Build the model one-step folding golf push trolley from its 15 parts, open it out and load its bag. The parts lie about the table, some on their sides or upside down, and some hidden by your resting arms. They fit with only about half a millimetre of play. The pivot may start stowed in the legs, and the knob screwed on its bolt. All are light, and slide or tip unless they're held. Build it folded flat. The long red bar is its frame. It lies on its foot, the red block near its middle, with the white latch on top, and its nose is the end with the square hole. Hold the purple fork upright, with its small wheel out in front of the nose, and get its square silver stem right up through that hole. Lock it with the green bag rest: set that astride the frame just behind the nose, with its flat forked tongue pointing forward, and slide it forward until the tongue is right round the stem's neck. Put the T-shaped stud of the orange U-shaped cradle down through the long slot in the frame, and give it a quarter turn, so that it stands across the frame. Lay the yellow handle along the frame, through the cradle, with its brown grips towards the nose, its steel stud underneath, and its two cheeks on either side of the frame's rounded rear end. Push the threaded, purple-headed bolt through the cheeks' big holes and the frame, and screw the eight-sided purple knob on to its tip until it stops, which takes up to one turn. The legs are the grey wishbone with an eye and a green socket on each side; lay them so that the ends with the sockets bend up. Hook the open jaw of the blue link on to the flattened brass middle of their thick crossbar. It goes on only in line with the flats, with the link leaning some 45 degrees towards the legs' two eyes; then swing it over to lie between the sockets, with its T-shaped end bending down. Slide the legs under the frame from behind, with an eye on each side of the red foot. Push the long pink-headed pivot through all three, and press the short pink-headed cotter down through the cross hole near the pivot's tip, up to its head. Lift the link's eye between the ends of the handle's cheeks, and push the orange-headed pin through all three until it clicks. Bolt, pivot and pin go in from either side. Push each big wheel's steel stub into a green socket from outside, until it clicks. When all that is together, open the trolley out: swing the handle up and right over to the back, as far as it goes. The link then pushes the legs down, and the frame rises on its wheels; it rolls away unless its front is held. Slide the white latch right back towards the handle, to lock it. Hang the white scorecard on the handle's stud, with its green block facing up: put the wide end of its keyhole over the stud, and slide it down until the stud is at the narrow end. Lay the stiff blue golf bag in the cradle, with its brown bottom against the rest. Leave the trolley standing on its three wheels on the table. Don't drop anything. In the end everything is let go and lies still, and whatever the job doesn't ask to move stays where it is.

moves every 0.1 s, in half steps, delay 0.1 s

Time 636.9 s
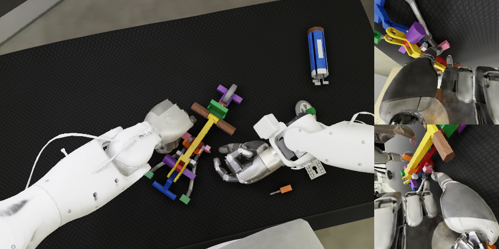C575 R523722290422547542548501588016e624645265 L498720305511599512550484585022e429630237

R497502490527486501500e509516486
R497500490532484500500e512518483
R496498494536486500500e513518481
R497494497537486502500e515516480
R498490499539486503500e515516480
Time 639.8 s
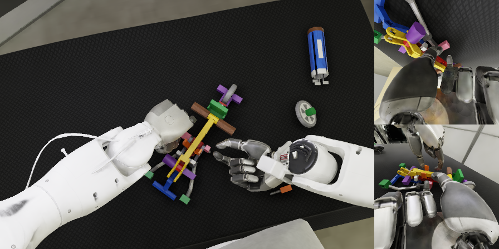C575 R521712293406497535520415548016e633656249 L498720305511599512550484585022e429630237

R503486503532492500500e508508484
R504484501534492501500e508508482
R503482499536490500500e508506482
R503482497536488500500e508506482
R504480495536488500500e509506480
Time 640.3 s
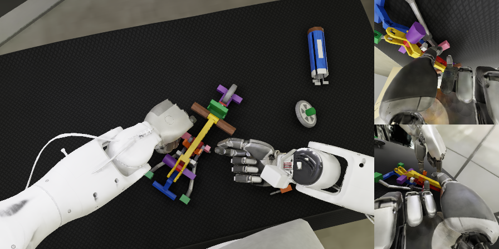C575 R522707294404488523517403519016e635658244 L498720305511599512550484585022e429630237

R503480491539488498500e509506480
R504482489541486497500e509504480
R506482487542484495500e510504478
R508482484542484495500e510504476
R507486479540484495500e510502476
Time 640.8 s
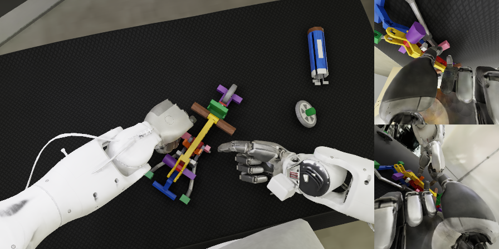C575 R523702291401485504514402483016e638659239 L498720305511599512550484585022e429630237

R508488477541482493500e510502478
R509490474543480492500e510500476
R510494472544480490500e510500476
R510498470543478487500e510498476
R512502466541478486500e510498478
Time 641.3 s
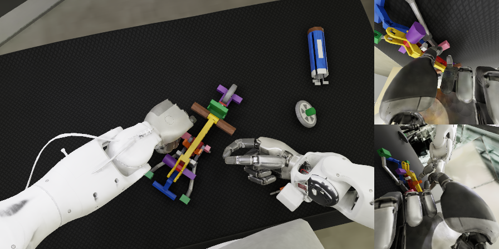C575 R525699284402498482512416447016e641660233 L498720305511599512550484585022e429630237

R514506467541478485500e510496476
R516510467540476482500e510496478
R518516466538476481500e510494478
R522520467539476480500e512492479
R523522470537476479500e511492481
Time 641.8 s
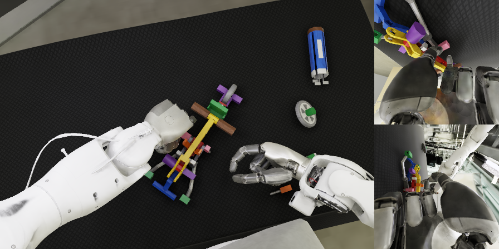C575 R530702276410525465514440421016e643658227 L498720305511599512550484585022e429630237

R525526471536476476500e509492480
R528530474534476474500e509492480
R531530477532478475500e508490482
R534532480532478475500e510488484
R536532483531478472500e508490484
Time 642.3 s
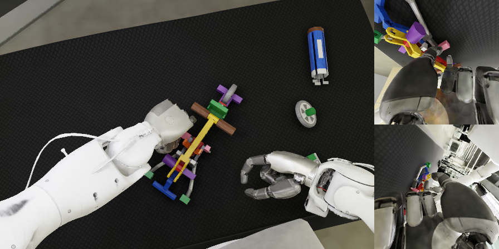C575 R538710270428557461522464409016e646656222 L498720305511599512550484585022e429630237

R536530487529478472500e507490486
R539532490527480471500e506490487
R541530493526482473500e507490486
R542528495524482472500e506490487
R540524499522482474500e506490489
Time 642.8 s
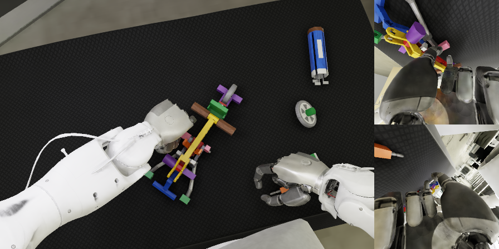C575 R548718268453583468532482407016e647654218 L498720305511599512550484585022e429630237

R540520501521484476500e505490491
R539520503521486476500e505490491
R537518504519488477500e504492493
R534514505516488478500e504492495
R532510505515490480500e504492495
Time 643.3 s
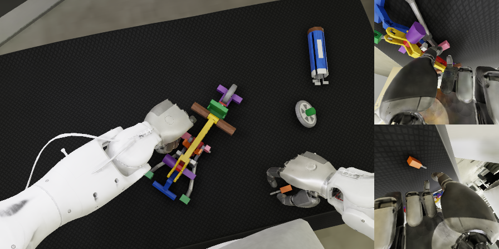C575 R558722269477595481540492409016e649651216 L498720305511599512550484585022e429630237

R528508505512492483500e504492495
R523508506510492484500e501496496
R521506505509492486500e501496496
R516504503508494490500e501494496
R512502502504496493500e501496498
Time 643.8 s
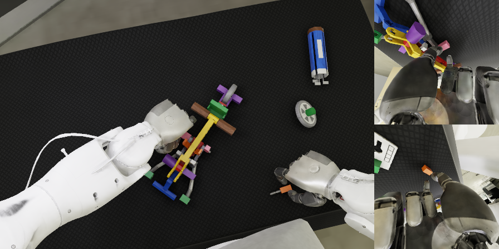C575 R564724271490599489546495411016e649650215 L498720305511599512550484585022e429630237

R508502501e501498498
Re500498500
hold
hold
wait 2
R501508498501500498512
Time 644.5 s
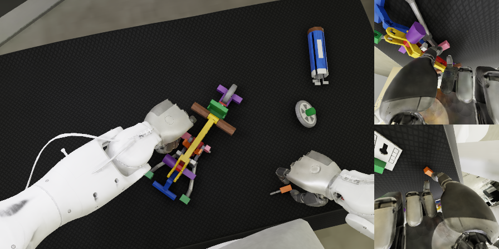C575 R565724271491599490546495411016e649650215 L498720305511599512550484585022e429630237

R499516497501500498512
R498518499500502500505
R499518497e500498513
R499518497e500494517
R500518500
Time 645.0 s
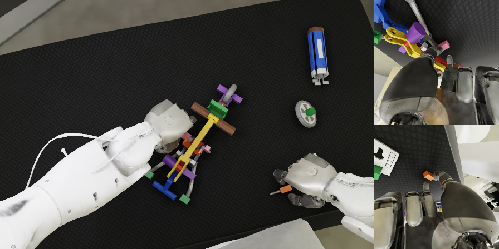C575 R565729270492599490545495411026e649651215 L498720305511599512550484585022e429630237

R498518499
R496516499
R498510499e501494515
Re503488516
R500500500
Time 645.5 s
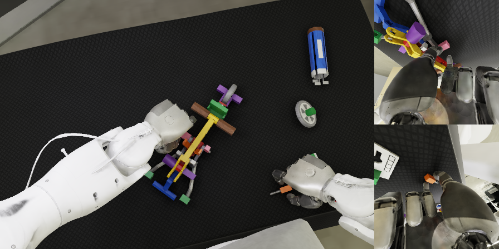C575 R565731270492599490545495411026e648652216 L498720305511599512550484585022e429630237

R500500500
hold
hold
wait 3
R497500501
R497500501502500501473
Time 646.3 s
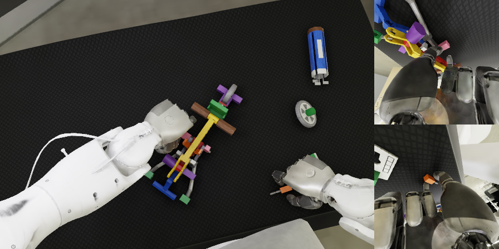C575 R565731270492599490546495411026e649651217 L498720305511599512550484585023e429630237

R500500500502500501473e502494507
R500500500500500500492
R500500500500500500493
R498500499500500500493
R500488500
